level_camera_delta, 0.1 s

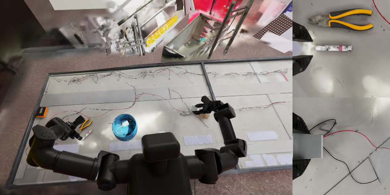R 442 1182 518, -50 83 23, 43 0 90, 48. L -531 1174 272, 0 100 0, 78 0 -63, 28. Camera 1229, 1 88 48, 100 -1 0

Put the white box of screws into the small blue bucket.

R495458499500500500455 L500500500500500500501
